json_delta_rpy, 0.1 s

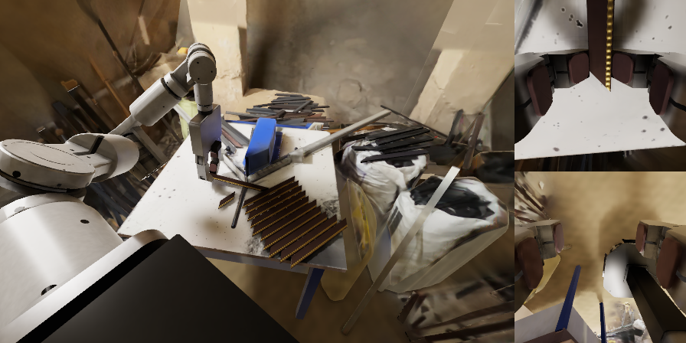R 360 -454 226, -4 -1 -100, -100 -4 4, 101. L 442 600 116, -3 6 -100, -93 -36 1, 22. Base. Head 39 41. Camera 46 37 725, 58 47 -66, 63 -78 0

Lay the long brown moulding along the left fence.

{"left": {"position": {"x": 6.9, "y": 11.3, "z": 0.2}, "rotation": {"roll": -0.2, "pitch": 0.0, "yaw": -5.0}, "grip": 0.20}}
